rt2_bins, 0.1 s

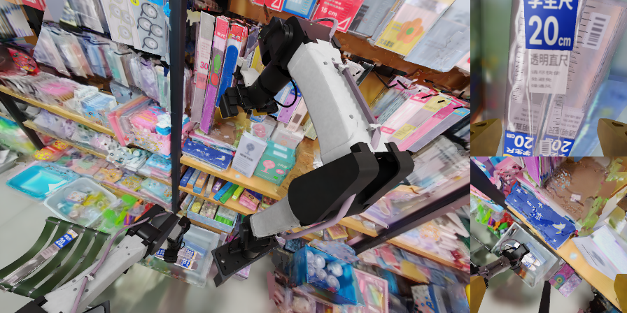R 279 -273 307, 47 1 -88, -1 -100 -1, 94. L 217 -57 -470, -2 1 -100, 86 -50 -2, 70. Camera -73 3 563, 54 -47 -69, -45 -86 23

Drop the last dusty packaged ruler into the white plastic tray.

0 128 128 128 128 128 128 0 128 128 128 128 128 128 64
